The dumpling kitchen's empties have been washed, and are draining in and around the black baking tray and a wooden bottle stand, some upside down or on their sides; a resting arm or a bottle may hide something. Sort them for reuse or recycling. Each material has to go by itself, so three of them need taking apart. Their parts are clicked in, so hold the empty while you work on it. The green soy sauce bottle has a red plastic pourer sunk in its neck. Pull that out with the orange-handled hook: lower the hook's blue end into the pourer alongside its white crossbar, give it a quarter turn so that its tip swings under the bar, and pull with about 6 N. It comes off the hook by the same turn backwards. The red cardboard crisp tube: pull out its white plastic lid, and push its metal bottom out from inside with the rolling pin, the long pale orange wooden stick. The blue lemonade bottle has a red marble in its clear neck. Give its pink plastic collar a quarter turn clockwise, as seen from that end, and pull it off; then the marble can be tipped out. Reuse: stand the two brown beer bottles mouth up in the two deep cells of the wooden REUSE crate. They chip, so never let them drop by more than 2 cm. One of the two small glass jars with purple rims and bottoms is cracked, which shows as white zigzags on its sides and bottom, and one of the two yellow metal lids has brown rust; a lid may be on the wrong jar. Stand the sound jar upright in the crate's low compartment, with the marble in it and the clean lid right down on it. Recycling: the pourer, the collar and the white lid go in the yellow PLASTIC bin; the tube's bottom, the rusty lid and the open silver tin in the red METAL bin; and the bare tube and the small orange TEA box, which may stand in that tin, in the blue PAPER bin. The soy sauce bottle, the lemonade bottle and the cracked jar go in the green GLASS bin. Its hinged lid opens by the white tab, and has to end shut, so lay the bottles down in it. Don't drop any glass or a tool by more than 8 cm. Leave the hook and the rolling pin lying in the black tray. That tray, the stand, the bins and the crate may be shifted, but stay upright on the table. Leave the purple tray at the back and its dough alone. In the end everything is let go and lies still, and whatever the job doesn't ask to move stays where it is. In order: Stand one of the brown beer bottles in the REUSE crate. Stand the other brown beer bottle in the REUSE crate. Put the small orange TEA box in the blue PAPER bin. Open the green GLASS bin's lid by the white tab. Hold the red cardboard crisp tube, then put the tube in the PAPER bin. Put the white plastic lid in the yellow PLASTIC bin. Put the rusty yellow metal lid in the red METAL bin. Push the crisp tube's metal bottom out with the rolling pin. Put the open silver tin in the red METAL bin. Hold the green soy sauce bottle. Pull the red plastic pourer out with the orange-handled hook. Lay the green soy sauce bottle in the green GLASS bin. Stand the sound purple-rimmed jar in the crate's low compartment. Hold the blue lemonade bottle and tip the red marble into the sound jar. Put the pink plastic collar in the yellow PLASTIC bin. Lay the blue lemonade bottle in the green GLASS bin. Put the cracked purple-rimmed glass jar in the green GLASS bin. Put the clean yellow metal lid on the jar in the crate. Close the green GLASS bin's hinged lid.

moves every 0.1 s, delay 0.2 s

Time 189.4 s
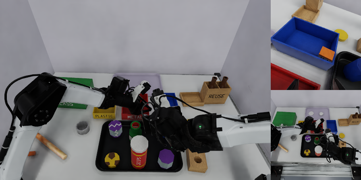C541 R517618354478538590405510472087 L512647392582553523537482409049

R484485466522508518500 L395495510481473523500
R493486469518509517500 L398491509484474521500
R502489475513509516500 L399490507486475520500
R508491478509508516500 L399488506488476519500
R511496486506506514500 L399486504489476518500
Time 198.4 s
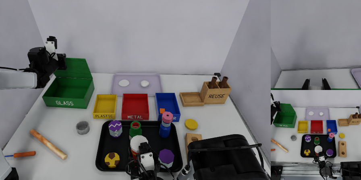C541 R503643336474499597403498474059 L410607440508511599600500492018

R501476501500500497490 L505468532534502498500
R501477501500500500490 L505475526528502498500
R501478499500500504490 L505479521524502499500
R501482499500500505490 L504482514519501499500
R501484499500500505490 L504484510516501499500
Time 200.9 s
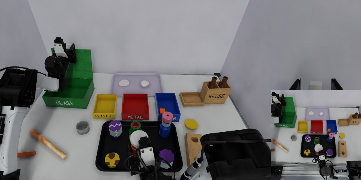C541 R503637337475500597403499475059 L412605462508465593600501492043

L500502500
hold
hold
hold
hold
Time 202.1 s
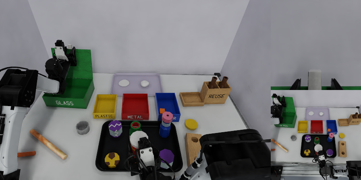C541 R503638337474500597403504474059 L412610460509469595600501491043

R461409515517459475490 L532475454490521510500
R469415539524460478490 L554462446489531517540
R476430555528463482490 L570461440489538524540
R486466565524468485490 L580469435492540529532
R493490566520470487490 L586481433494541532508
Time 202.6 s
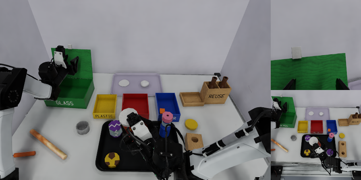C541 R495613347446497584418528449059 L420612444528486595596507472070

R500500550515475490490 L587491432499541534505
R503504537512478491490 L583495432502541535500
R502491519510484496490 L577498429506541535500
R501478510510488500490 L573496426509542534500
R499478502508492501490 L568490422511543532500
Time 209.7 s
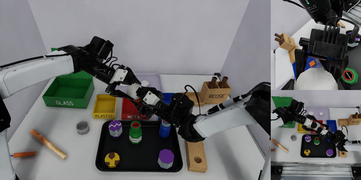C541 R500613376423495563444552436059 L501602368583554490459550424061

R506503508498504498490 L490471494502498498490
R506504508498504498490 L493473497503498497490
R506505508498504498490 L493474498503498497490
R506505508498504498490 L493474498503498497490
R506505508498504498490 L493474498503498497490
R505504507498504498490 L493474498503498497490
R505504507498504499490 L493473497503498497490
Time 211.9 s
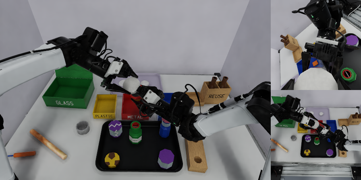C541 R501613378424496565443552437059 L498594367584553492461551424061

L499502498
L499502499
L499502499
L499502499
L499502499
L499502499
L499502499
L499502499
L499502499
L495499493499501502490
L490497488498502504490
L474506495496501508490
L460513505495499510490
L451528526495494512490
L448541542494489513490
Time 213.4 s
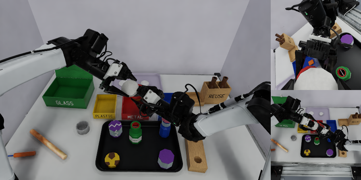C541 R501613378424496565443552437059 L495597366582556490458547422061

L460556554491484511490
L472569561488480511490
L480580560482477509490
L484582559479475506490
L478580550475475503490
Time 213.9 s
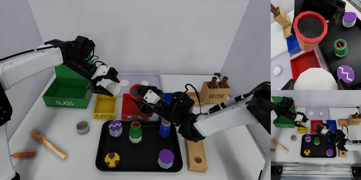C541 R501613378424496565443552437059 L480613382576565496467533412061

L472577542472475501490
L470568530476480500490
L472560521480484498490
L483546510488491498490
L493535504494496498490
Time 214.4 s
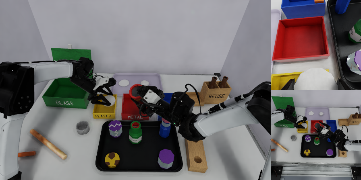C541 R501613378424496565443552437059 L469645398573568496493502400061

L499519501497499498490
L501507500
L501502499
hold
L500501498
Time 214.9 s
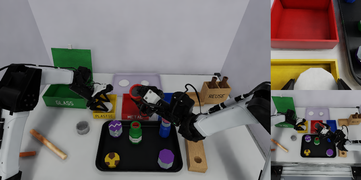C541 R501613378424496565443552437059 L466655399574568496498495400061

L500502498
L500502498
L500502498
L499502498
L499503499
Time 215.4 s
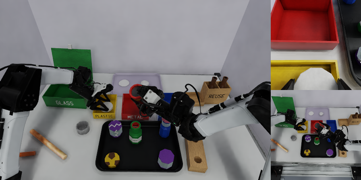C541 R501613378424496565443552437059 L466655399574567496498495400061

L499503499
L498502499
L498501499
hold
hold
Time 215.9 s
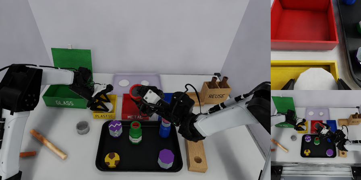C541 R501613378424496565443552437059 L466656399575566495498494400061

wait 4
L500499500500500501520
L500499500500500500520
L500499500500500500519
hold
hold
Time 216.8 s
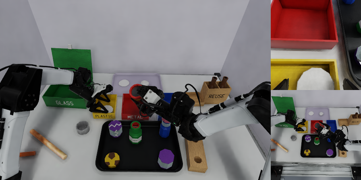C541 R501613378424496565443552437059 L466656399575566494499493400079

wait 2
L500499500
L500499498
L493491496498500501500
L487484494496499502500
L482474487485492508500
L481464484477486512500
L494458476472478520490
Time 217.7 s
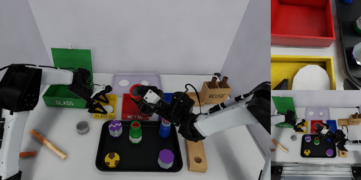C541 R501613378424496565443552437059 L464657397573567491500487401079

L504460469469472527490
L510474457471468534493
L514487449474466539500
L511499450484462541500
L504507453492458542500
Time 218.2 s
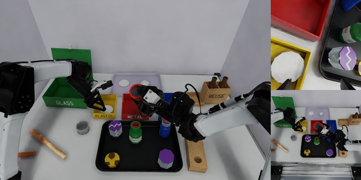C541 R501613378424496565443552437059 L464646387560578483531459414070

L498513457503455540500
L497513464513453537500
L497513467524451530500
L500510471533449524500
L504507471539449513500
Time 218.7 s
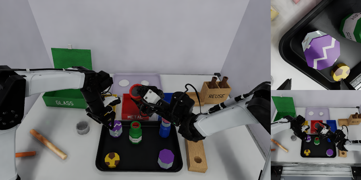C541 R501612378424496565443552437059 L469649361522597490577476441070

L509502471543449504500
L515499471542454494500
L520496471540458486500
L523499477533468484500
L523503481527477484500
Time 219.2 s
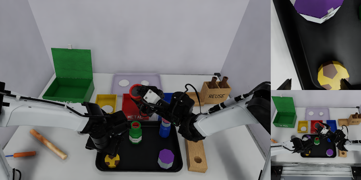C541 R501613378424496565443552437059 L471656337498596527597508478070

L515507496518486490500
L504514508511493497500
L498511514508496500500
L498505514508498500500
L501500513508499500500
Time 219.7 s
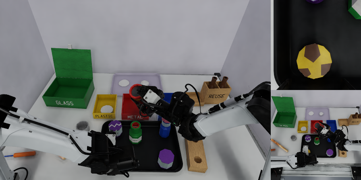C541 R501613378424496565443552437059 L477660327502590543600500497070

L502499511508499500500
L501498511508499500500
L500499511508499501500
L500499510508499501500
L499499509507499501500
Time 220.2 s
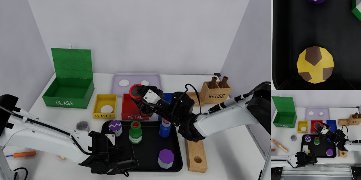C541 R501613378424496565443552437059 L477661328502590544600499498070

L499498506505500501500
L499498503
hold
hold
hold
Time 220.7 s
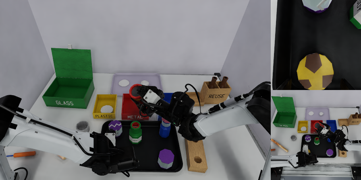C541 R501613378424496565443552437059 L477660330501587549600500498070

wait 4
L503503502499501499500
L506507505500501497500
L506513508
L504517511
L501517511499500500500
L500515509499500501500
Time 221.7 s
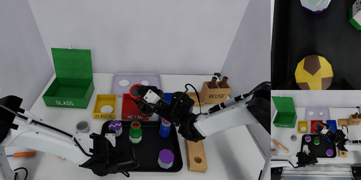C541 R501613378424496565443552437059 L478662331502586550600498498070

L501509505
L500506503499500501500
L500504502
L500503502
L500503502
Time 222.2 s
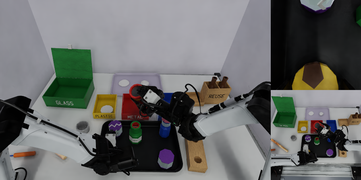C541 R501613378424496565443552437059 L477666333502586550600499498070

L500502502
L501502502
L501501501
L502501501499500500460
L502501500499500500460
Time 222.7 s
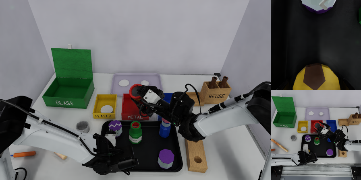C541 R501613378424496565443552437059 L477666334501586550600500499070

L502501500499500500460
L502501499499500500460
L502501499499500500460
L499501498
L497501498498500501490
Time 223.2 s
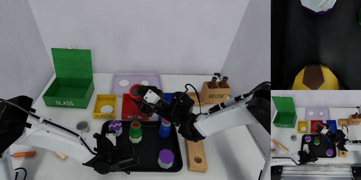C541 R501613378424496565443552437059 L477666334500586550600500499060

L497490498
L498479498
L499476498
L502474499501501498490
L501477500502501497490
L501479501502500497490
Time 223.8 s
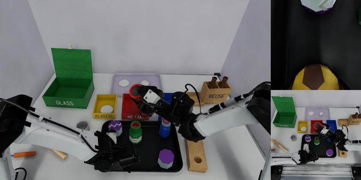C541 R501613378424496565443552437059 L477665334499588548600502499060

L501482501502500497490
L501484501502500498490
L502484501502500497490
L503484501502500497490
L503485501502500497490
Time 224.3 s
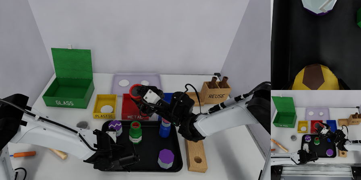C541 R501613378424496565443552437059 L477664333499588548600502499060

L503489501502500497490
L502495501
hold
hold
hold
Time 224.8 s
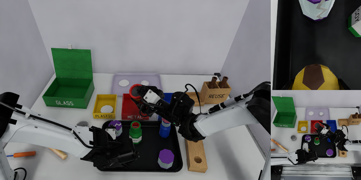C541 R501613378424496565443552437059 L478659334502587548600499499060

hold
L499502500
L499502500
L498502500
L498502500
L499502500
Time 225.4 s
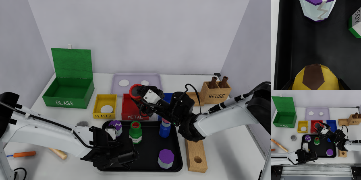C541 R501613378424496565443552437059 L477659334501587549600499499060

L499502500
R507498500499501502490 L493496499500500504490
R513496500497502504490 L487490498499500507490
R528489502495505509490 L485471505501499508490
R543482504494507513490 L488452513504498508490
R564477501493511517490 L498442538506496505490
R577470498492513521490 L503441561508494503490
R583478493487513520490 L509458585506498499490
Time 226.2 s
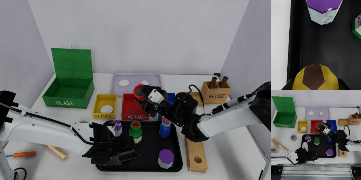C541 R507613379427496568438546436059 L476653335495586550600506500060

R584489491482513518490 L515477594504504498490
R584490495482514517490 L520498593501513499490
R583492498481514516490 L531506592500519496490
R578490500486514517490 L542512584499520494490
R572491499490514517490 L549516580499518493490
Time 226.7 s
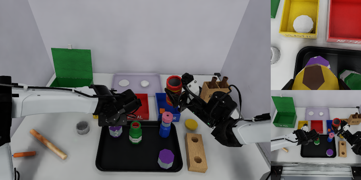C541 R539601378443489581419523446059 L478640368494583555600504506060

R558501495493511514490 L551526563497512494490
R546508493493509512490 L548536548495506497490
R532513492494505508490 L542539530495500497490
R522514492495503505490 L537538518495497497490
R511510495497501502490 L524534507497498497490
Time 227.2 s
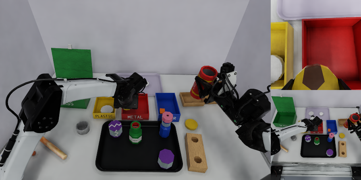C541 R565592379463481591407503463059 L492650396502584554600501495060

R504507498498500500490 L517528502498499496490
R501507499 L509515500499500496490
R501507499 L508506501500501496490
R501507499 L507505501500501496490
R501507499 L507505500499501496490
